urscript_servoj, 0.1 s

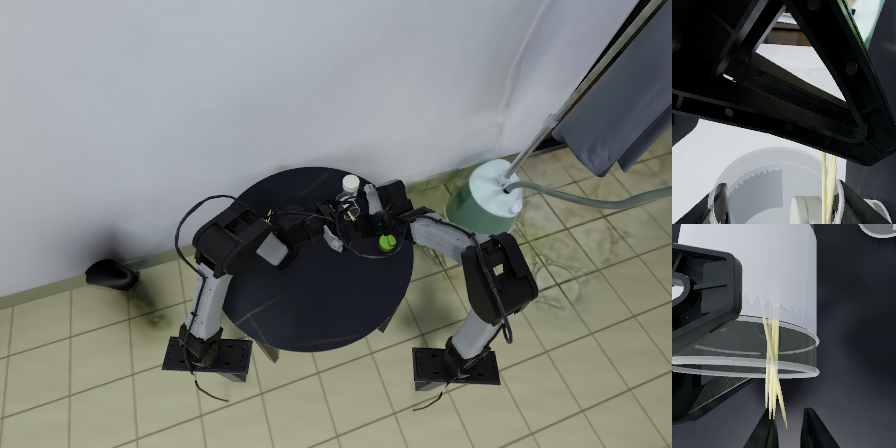R joints 29 99 59 -13 -17 14, 350 -58 84, 35 54 -77, 44 -82 -37, 14. L joints -34 124 47 73 23 86, 383 -30 106, 54 -84 -5, -11 -1 -99, 48. Camera -159 5 962, 50 0 -87, 4 -100 2
servoj([0.5095, 1.7269, 1.0339, -0.2354, -0.3037, 0.2373]) # right
rq_move(220) # right
servoj([-0.5947, 2.1602, 0.8176, 1.2827, 0.4036, 1.4997]) # left
rq_move(131) # left

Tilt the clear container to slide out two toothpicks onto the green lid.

rq_move(222) # right
servoj([-0.5960, 2.1565, 0.8174, 1.2778, 0.4190, 1.4752]) # left
rq_move(144) # left
